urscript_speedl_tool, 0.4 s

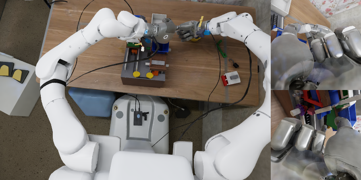R 183 813 484, -93 29 -24, -21 -93 -31, 27, tips -61 -143 236, -58 -178 236, -29 -143 139, -8 -144 134, 11 -149 126. L 133 731 454, 12 54 83, 99 -1 -14, 14, tips -61 155 218, -60 178 219, -33 153 124, -12 156 120, 8 161 112. Camera 1037, 0 98 20, 100 0 0

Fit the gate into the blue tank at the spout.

speedl(in_tool([0.000, 0.000, 0.000, 0.00, 0.00, 0.00]), a=5) # right
rq_move(179) # right
set_thumb([0.000, 0.000, 0.000]) # right
set_index([0.000, 0.000, 0.000]) # right
set_middle([0.000, 0.000, 0.000]) # right
set_ring([0.000, 0.000, 0.000]) # right
set_little([0.000, 0.000, 0.000]) # right
speedl(in_tool([-0.016, 0.001, 0.009, 0.00, 0.00, 0.00]), a=5) # left
rq_move(255) # left
set_thumb([0.000, 0.000, 0.000]) # left
set_index([0.000, 0.000, 0.000]) # left
set_middle([0.000, 0.000, 0.000]) # left
set_ring([0.000, 0.000, 0.000]) # left
set_little([0.000, 0.000, 0.000]) # left
